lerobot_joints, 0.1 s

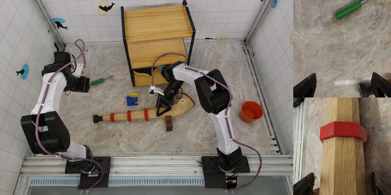R joints 31 129 93 -71 -46 -57, 254 -17 50, -53 51 -67, 79 1 -61, 72. L joints 8 86 71 -56 4 13, 330 345 157, 34 -2 -94, -8 -100 -1, 69. Camera -179 5 951, 49 3 -87, 0 -100 -4
{"right_j1.pos": 30.6, "right_j2.pos": 129.1, "right_j3.pos": 93.1, "right_j4.pos": -70.7, "right_j5.pos": -46.2, "right_j6.pos": -56.8, "right_grip.pos": 75, "left_j1.pos": 7.9, "left_j2.pos": 85.9, "left_j3.pos": 71.1, "left_j4.pos": -56.0, "left_j5.pos": 3.9, "left_j6.pos": 13.2, "left_grip.pos": 72}

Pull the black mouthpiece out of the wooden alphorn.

{"right_j1.pos": 30.9, "right_j2.pos": 131.8, "right_j3.pos": 93.3, "right_j4.pos": -72.2, "right_j5.pos": -47.6, "right_j6.pos": -57.1, "right_grip.pos": 75, "left_j1.pos": 7.9, "left_j2.pos": 85.9, "left_j3.pos": 71.1, "left_j4.pos": -56.0, "left_j5.pos": 3.9, "left_j6.pos": 13.2, "left_grip.pos": 73}
